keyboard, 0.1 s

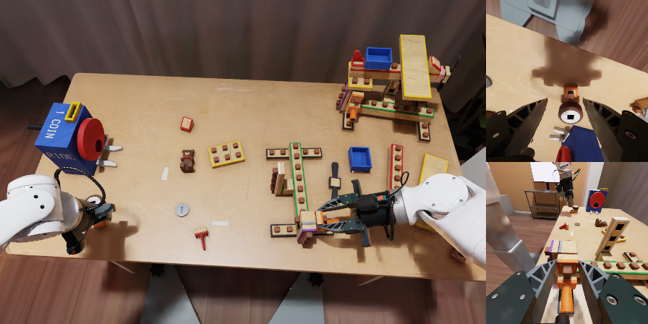R 180 725 237, -87 49 1, -1 -3 100, 30. L -357 764 253, -3 97 25, -97 4 -25, 58. Camera 829, 0 88 47, 100 0 0

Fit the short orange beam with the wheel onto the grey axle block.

R> x30 L> a3 f1 j1
